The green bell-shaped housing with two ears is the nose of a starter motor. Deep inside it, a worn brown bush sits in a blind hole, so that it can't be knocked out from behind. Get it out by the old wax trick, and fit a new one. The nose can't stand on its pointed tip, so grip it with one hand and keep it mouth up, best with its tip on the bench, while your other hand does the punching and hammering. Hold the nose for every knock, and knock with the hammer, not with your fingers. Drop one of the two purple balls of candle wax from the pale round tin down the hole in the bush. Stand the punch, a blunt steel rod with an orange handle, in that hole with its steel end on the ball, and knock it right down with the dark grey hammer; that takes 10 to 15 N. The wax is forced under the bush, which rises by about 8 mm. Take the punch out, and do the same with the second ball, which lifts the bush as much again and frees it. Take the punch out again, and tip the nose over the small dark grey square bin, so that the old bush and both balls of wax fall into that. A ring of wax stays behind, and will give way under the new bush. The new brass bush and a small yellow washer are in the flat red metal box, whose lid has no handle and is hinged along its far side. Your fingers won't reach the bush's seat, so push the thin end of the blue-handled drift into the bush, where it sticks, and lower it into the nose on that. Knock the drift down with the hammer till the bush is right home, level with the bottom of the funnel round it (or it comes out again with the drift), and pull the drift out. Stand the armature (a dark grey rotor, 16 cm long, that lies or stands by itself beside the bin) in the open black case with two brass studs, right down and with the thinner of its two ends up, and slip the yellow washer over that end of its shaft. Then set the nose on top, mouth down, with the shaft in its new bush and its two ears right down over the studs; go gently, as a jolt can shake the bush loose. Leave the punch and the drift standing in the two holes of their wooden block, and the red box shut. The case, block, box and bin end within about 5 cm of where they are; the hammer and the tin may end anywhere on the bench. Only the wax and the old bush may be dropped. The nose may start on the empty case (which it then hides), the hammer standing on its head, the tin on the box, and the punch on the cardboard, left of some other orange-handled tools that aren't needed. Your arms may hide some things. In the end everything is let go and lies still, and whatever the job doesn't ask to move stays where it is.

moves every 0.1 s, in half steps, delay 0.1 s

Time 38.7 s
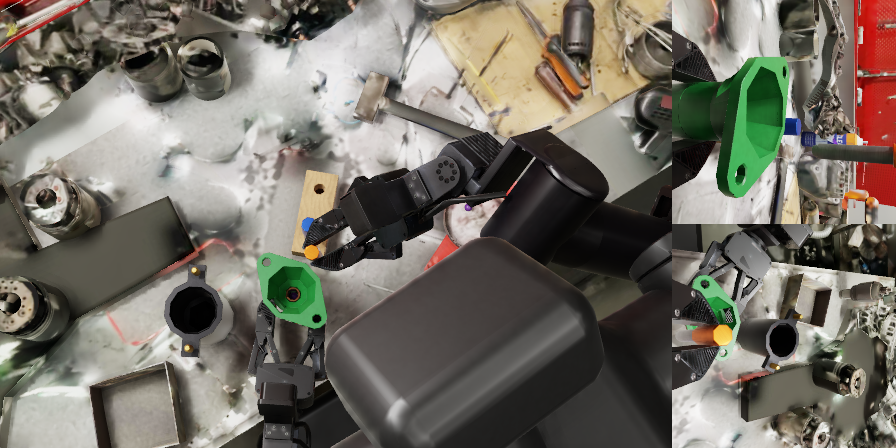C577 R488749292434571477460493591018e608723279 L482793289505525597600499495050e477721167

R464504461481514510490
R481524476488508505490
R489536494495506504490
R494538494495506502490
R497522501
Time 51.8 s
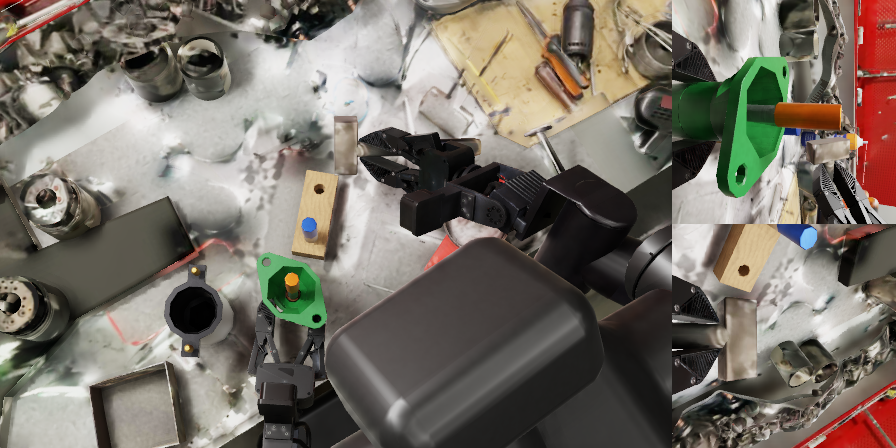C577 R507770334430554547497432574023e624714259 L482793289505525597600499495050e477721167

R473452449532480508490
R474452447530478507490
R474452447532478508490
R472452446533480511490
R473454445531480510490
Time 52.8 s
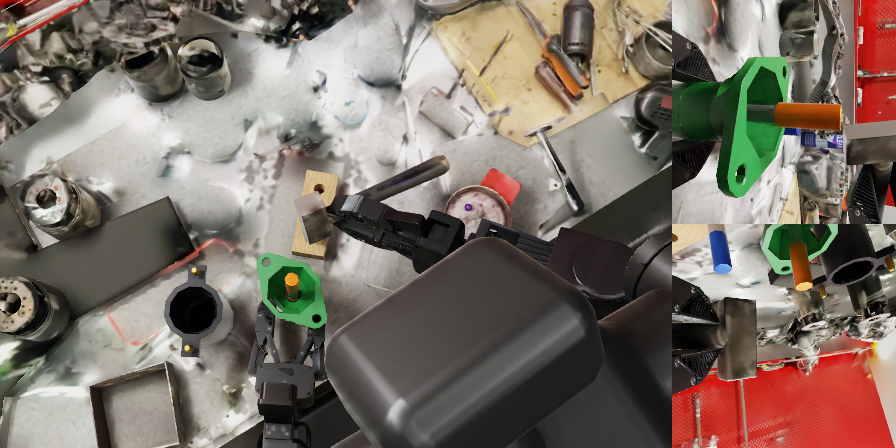C577 R496752305409519536490403523023e631707261 L482793289505525597600499495050e477721167

R470456441528478515490
R482472466516486508490
R482472466515488510490
R474462450524482515490
R477468458517486511490
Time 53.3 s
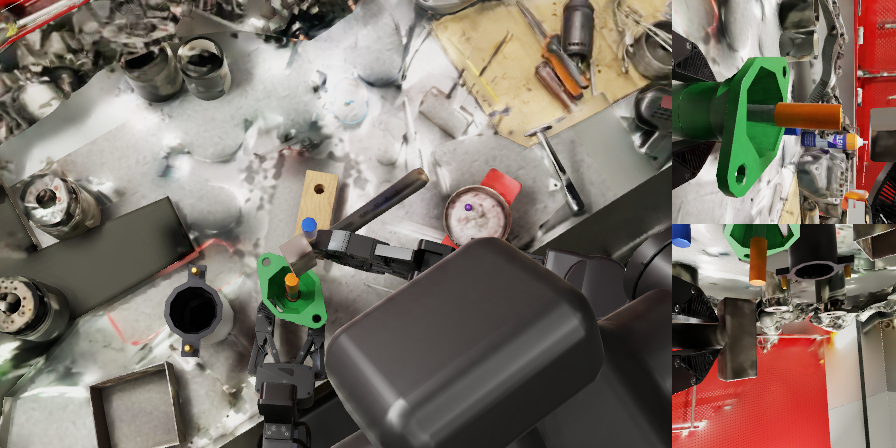C577 R491746292403504523496400503023e630708263 L482793289505525597600499495050e477721167

R492502494506496506490
R500528509
R496548500
R489554492
R489532494
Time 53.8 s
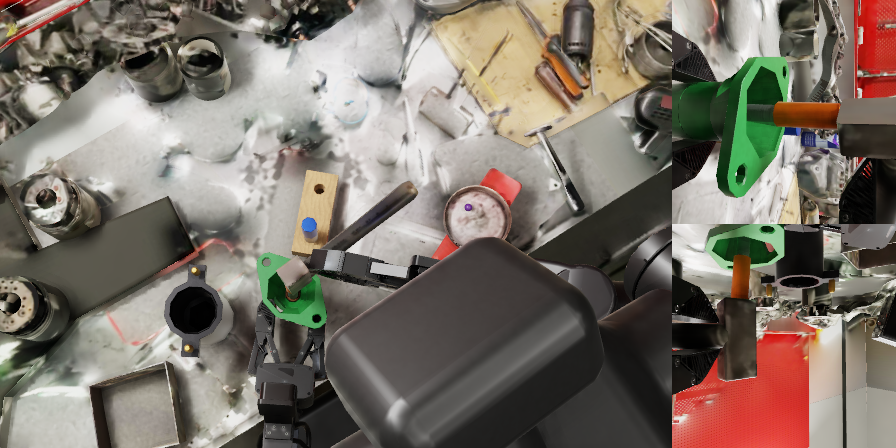C577 R489753290402499521501400500023e627711263 L482793289505525597600499495050e477721167

R499538497
R502538496
R504538497
R505536498500500491490
R504490500500500491490
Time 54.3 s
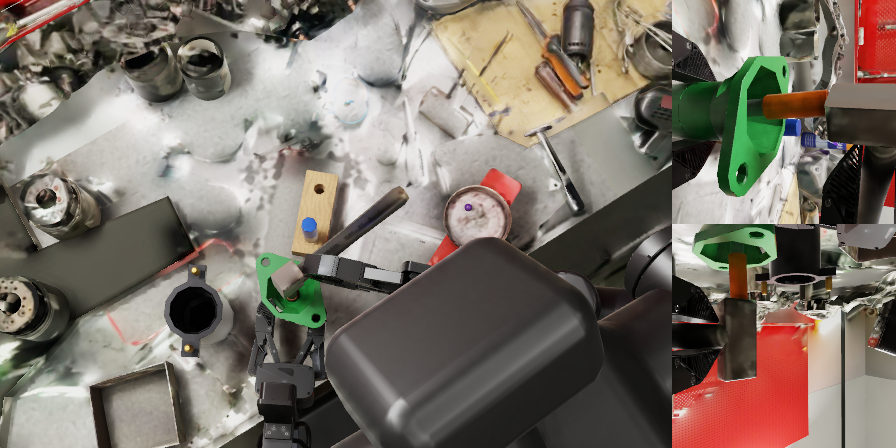C577 R488755290402496521504400499024e625713262 L482793289505525597600499495050e477721167

R503442499498500490490
R503448499
R496460500502500505490
R496486503
R498486504
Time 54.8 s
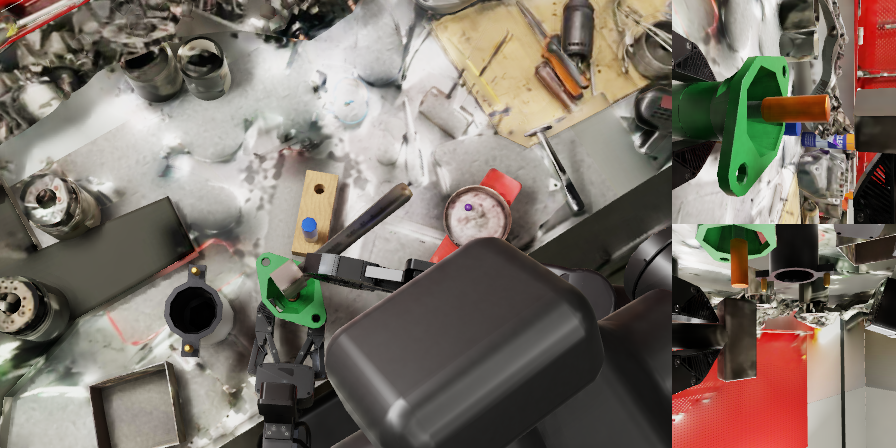C577 R489750289402503521497400501024e628710262 L482793289505525597600499495050e477721167

R498486504
R496486503
R495484504
R495484504
R495484504
R495484504
R495484504
R496486503
R499490502
R499494502
hold
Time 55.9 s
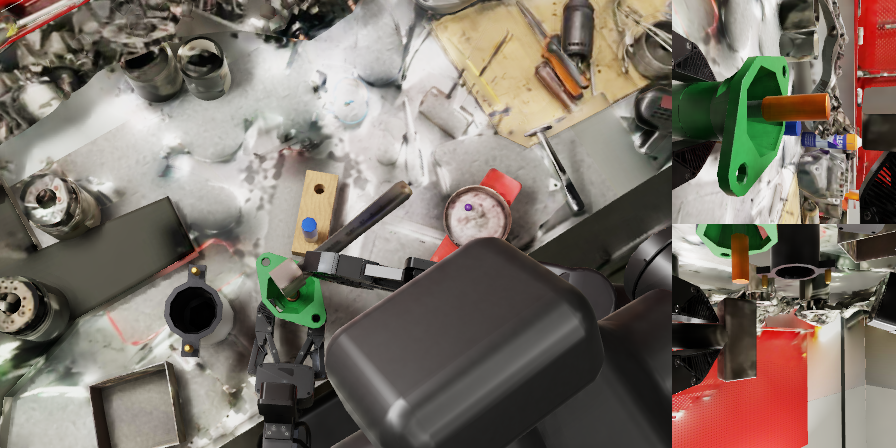C577 R488749290402502521498400500024e627711262 L482793289505525597600499495050e477721167

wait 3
R488506501
R478516499
R488538496
R505554496
R511554497
R510540494
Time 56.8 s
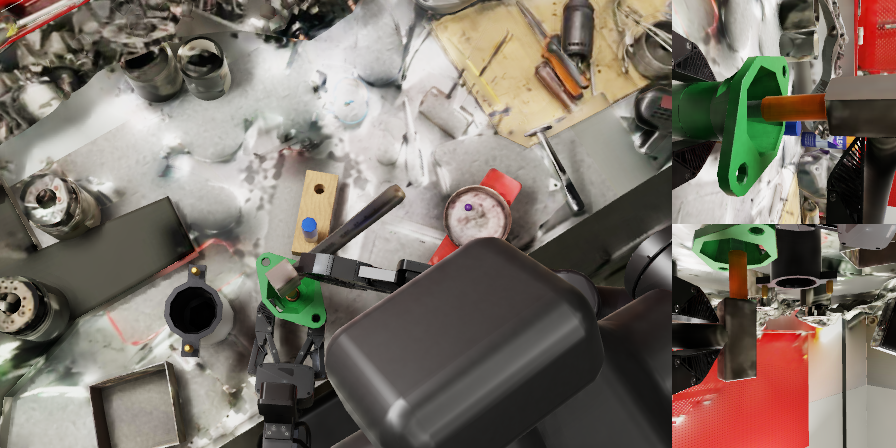C577 R487755290402499522501400500024e624714262 L482793289505525597600499495050e477721167

R507536495
R507536495499498493490
R505490496500498491490
R502442496498500490490
R502448496
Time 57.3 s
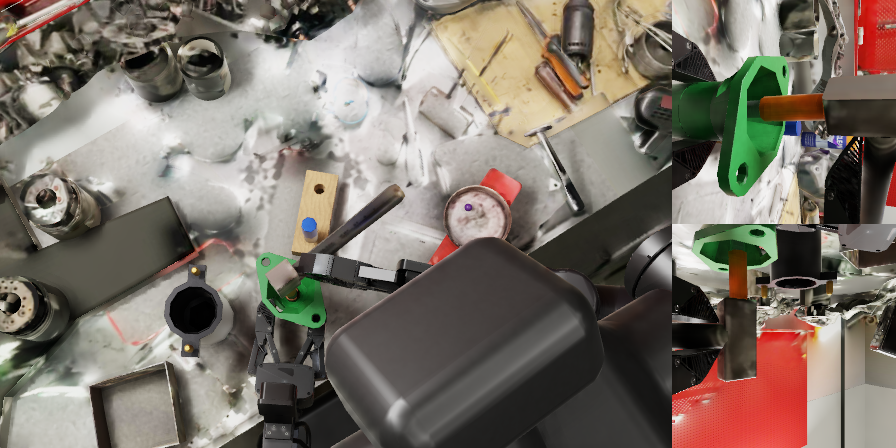C577 R487752290402503521497400500024e625713262 L482793289505525597600499495050e477721167

R500474496
R504508497
R503508499
R503508499
R503506499
R501506498
R501506498
R501506498
R501506498
R501506498
R501504498
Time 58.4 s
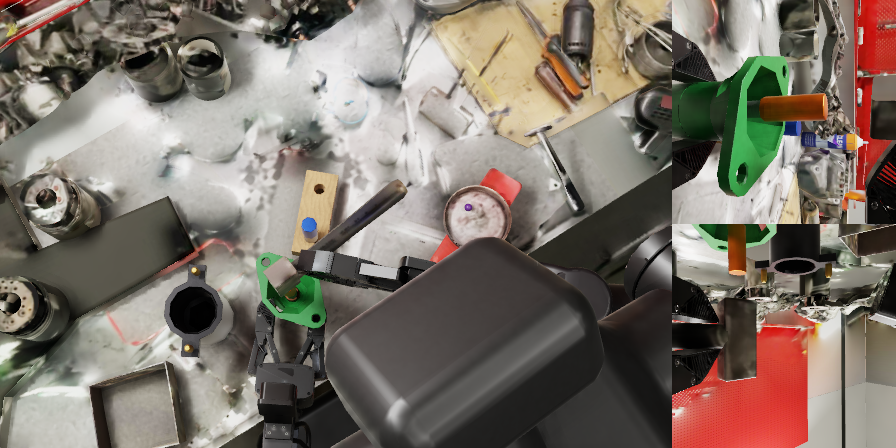C577 R487748290402501521499400500024e628711263 L482793289505525597600499495050e477721167

hold
hold
R522504505489494492490
R543506509475490482490
R548502516476488478490
R544500515477488479490
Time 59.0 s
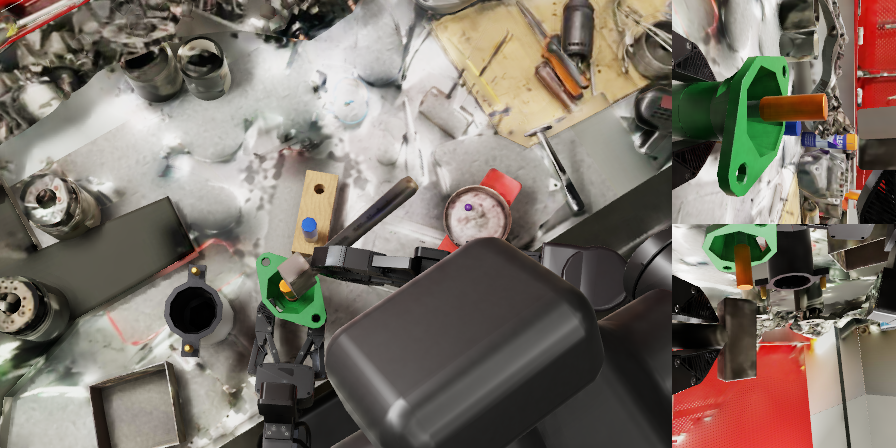C577 R493750291402515515487402515024e633704270 L482793289505525597600499495050e477721167

R540506514477488479490
R535512514476486476490
R530516516478486477490
R524514522481486476490
R521522525479486475490
